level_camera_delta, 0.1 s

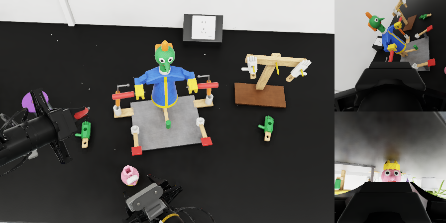R -65 759 192, -48 49 72, -82 3 -57, 70. L -189 565 307, 62 43 65, 32 62 -72, 13. Camera 824, 1 87 49, 100 -1 0

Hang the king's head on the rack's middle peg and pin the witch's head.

R500500500500500500501 L500500500500500500487
